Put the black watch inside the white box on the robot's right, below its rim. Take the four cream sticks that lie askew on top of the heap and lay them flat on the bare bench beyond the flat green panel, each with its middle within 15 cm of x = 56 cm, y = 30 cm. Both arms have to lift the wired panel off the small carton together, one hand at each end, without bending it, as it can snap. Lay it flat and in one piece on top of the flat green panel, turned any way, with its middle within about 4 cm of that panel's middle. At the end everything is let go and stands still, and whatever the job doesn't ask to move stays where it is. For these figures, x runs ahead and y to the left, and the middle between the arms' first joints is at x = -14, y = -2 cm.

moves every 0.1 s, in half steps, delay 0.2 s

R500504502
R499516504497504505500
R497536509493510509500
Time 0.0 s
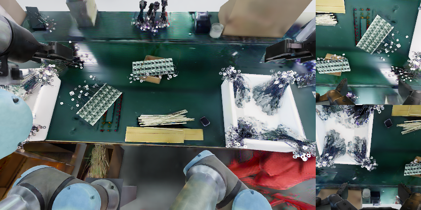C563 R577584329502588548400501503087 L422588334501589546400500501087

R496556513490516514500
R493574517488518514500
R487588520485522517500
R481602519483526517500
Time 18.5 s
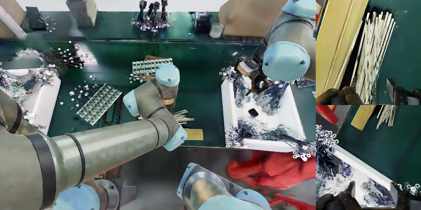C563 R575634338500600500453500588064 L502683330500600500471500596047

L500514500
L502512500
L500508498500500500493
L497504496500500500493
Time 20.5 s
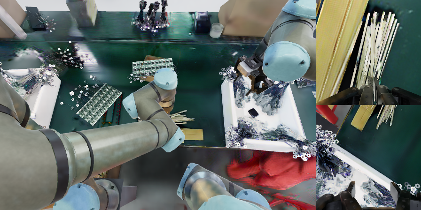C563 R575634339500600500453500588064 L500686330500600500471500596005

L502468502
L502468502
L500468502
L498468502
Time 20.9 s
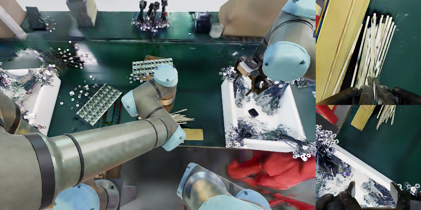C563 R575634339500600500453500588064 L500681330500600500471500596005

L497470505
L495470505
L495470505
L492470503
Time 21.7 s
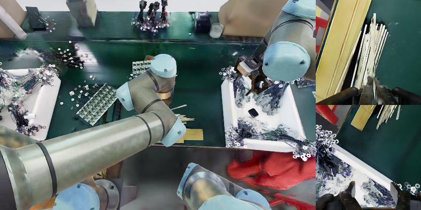C563 R575634339500600500453500588064 L498670331500600500471500596005

L489472506
L489472506
L489472506
L491470506
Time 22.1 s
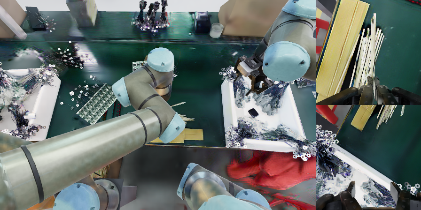C563 R575634339500600500453500588064 L496666332500600500471500596005

L491470506
L491470506
L489470506
L489472506
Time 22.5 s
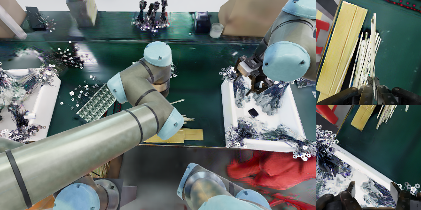C563 R575634339500600500453500588064 L494661333500600500471500596005

L489472506
L489472506
L491476506
L492482503
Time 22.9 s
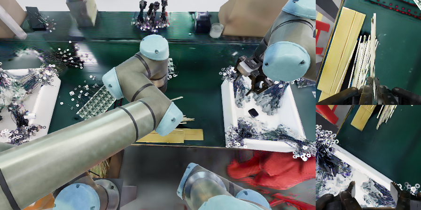C563 R575634339500600500453500588064 L492656333500600500471500596005

L498490502
L500494500
hold
hold
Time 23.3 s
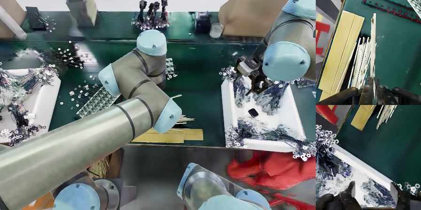C563 R575634339500600500453500588064 L491653334500600500471500596005

hold
L498498514
L491496556
L475496616
L450502673
L416514713
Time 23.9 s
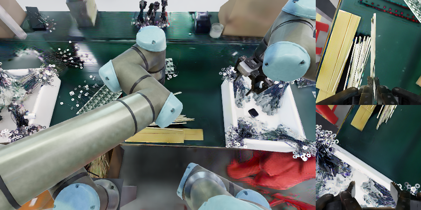C563 R575634339500600500453500588064 L490652340500600500471500596005

L374530738
L332548743
L296564731
L359546640
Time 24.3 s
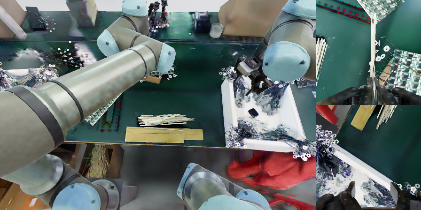C563 R575634339500600500453500588064 L473655378500600500471500596005

L353550616
L346554599
L310566613
L375546562
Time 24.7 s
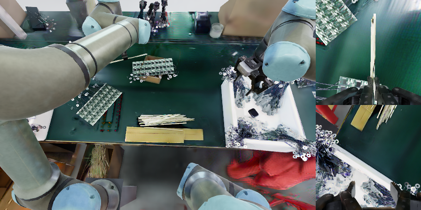C563 R575634339500600500453500588064 L444664407500600500471500596005

L444522526
L487508506
hold
hold
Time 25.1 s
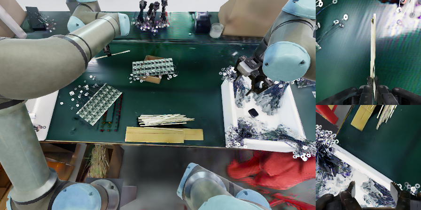C563 R575634339500600500453500588064 L423671419500600500471500596005

hold
L500508500
L500512500
L500522500
L500530500
L500536500
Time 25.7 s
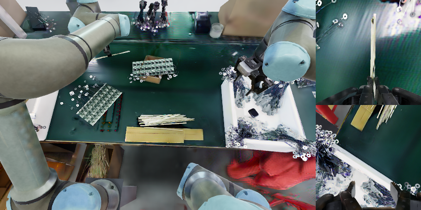C563 R575634339500600500453500588064 L423673419500600500471500596005

L500536498
L500536498
L500534498
L500534500
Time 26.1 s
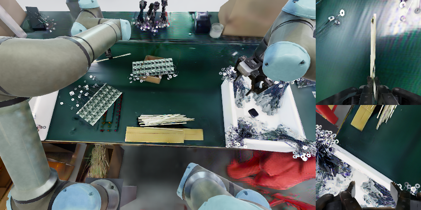C563 R575634339500600500453500588064 L423678419500600500471500596006

L500534498
L500532498
L500528498
L500520498
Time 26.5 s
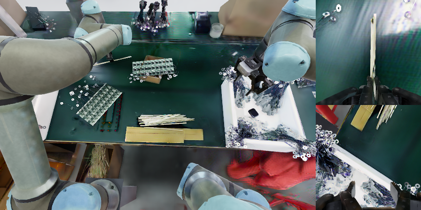C563 R575634339500600500453500588064 L423684419500600500471500596006

L500516498
L500510498
L500506500
L500502498500498500540
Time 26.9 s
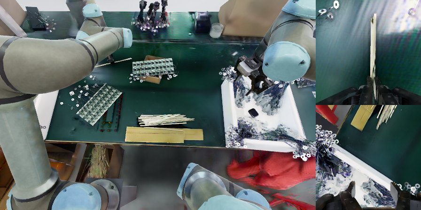C563 R575634339500600500453500588064 L423687419500600500471500596006

L500500498500498500540
L500500498500498500540
L500498500500500500540
L500492500500500500539
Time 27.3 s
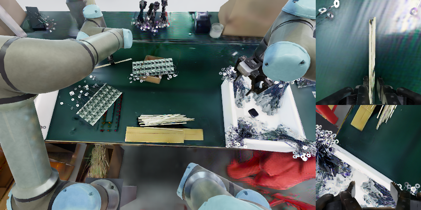C563 R575634339500600500453500588064 L423688419500600500470500595024

L500488500500500500526
L500476502502500500512
L500470502
L502466500
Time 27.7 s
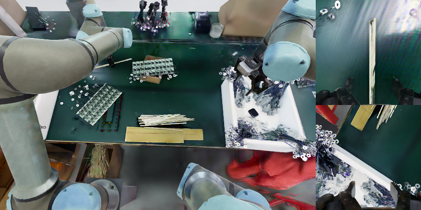C563 R575634339500600500453500588064 L423687418500600500470500595070

L504468499
L506468497
L508468499
L510468496
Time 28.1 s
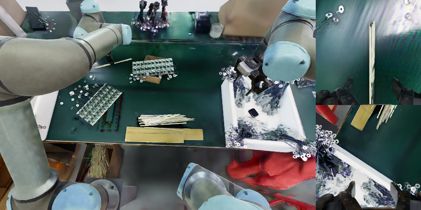C563 R575634339500600500453500588064 L423681418500600500470500596070

L510468496
L508474497
L508480497
L504490499
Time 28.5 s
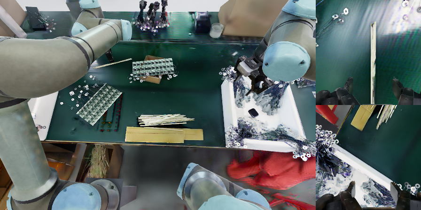C563 R575634338500600500453500588064 L425675417500600500470500596070

L502494500
hold
hold
L509496494500498500500
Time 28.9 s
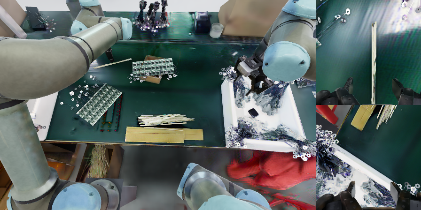C563 R575634338500600500453500588064 L426674417500600500470500596070

L533490480500490500500
L566484456500482500500
L591478436500474498500
L604476417500468498500
L608476407500466498500
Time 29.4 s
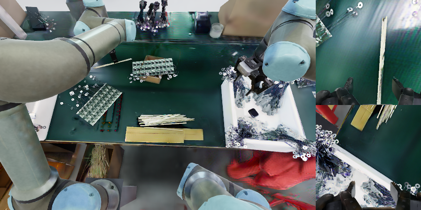C563 R575634338500600500453500588064 L435672411500600500462500592070

L601480402500466498500
L586484408500470498500
L564488424498474498500
L540494451498484498500
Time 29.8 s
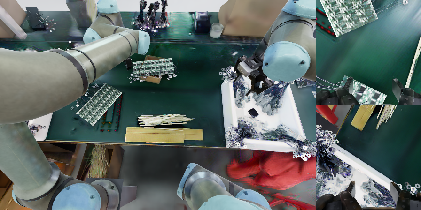C563 R575634338500600500453500588064 L451668396501600500445501584070

L518498477500492498500
L505500493
hold
hold
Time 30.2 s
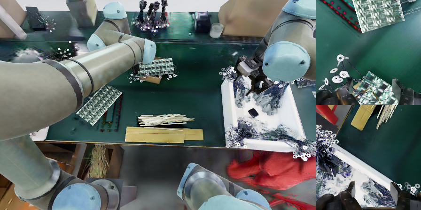C563 R575634338500600500453500588064 L458667388502600500437502578070

hold
R498498511
R491498544500496500500
R475498593500494500500
R455504642500490500500
R429516678500490500500
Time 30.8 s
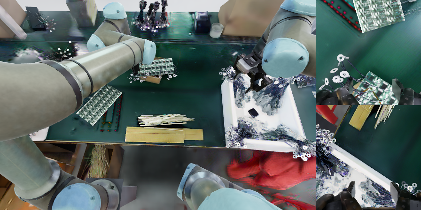C563 R574634345500600500451500587064 L458667388502600500437502578070

R400538702500488498500
R365562711500486498500
R336586702500486498500
R316602681500486500500
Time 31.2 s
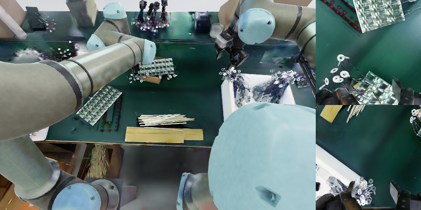C563 R561638375501600500446501584064 L458667388502600500437502578070

R311610652500488498500
R323608615500490498500
R353592580500492498500
R404562545
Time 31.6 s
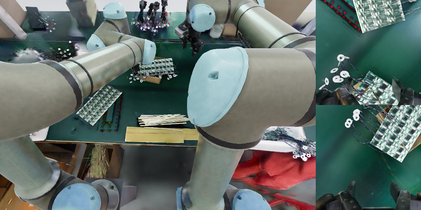C563 R528656407502600499439501579064 L458667388502600500437502578070

R457528520
R489506504
hold
hold
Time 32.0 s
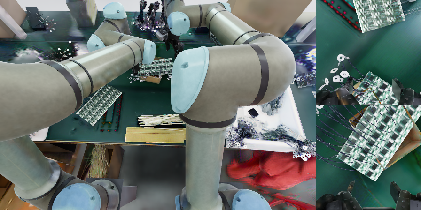C563 R512667415502600499437502578064 L458667388502600500437502578070

hold
R500504500 L500506500
R500510500 L500512500
R500522500 L500522500500500500495
R500530502 L498532498498500500495
R502534500500500500496 L498536498498500500492
R502532500 L498536498
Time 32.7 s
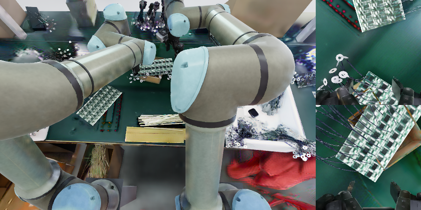C563 R512669415502600500437502578064 L458669388503600500437502578067

R502534500500500500494 L498536498500500502494
R502534502 L498536498
R502532500 L498534498
R502528500 L498530498
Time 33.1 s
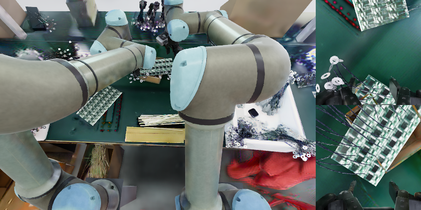C563 R512674415502600500437502578059 L458675388502600500437501578060

R502524500 L498526498
R502522500 L500526498
R502518500 L500522498
R502518500 L500520498
